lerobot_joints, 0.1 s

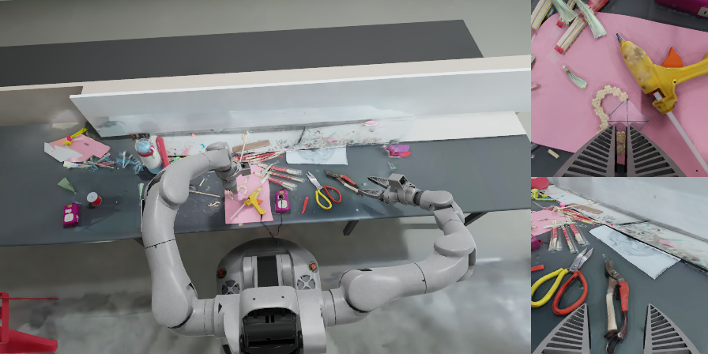R joints 38 -85 -155 -67 76 23 50, 527 -465 86, 58 55 -60, 69 -72 1, 69. L joints -41 14 143 -75 -77 36 -39, 563 116 46, 2 -7 -100, -98 -20 -1, 11. Camera -81 0 1358, 47 -2 -88, -7 -100 -2
{"right_j1.pos": 38.5, "right_j2.pos": -84.6, "right_j3.pos": -155.0, "right_j4.pos": -67.4, "right_j5.pos": 75.8, "right_j6.pos": 22.7, "right_j7.pos": 50.3, "right_grip.pos": 58, "left_j1.pos": -40.7, "left_j2.pos": 14.2, "left_j3.pos": 142.7, "left_j4.pos": -75.5, "left_j5.pos": -77.4, "left_j6.pos": 35.9, "left_j7.pos": -39.0, "left_grip.pos": 9}

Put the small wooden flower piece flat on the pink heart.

{"right_j1.pos": 38.5, "right_j2.pos": -84.6, "right_j3.pos": -155.0, "right_j4.pos": -67.4, "right_j5.pos": 75.8, "right_j6.pos": 22.7, "right_j7.pos": 50.3, "right_grip.pos": 58, "left_j1.pos": -39.0, "left_j2.pos": 13.7, "left_j3.pos": 143.1, "left_j4.pos": -74.9, "left_j5.pos": -75.9, "left_j6.pos": 33.9, "left_j7.pos": -38.9, "left_grip.pos": 6}
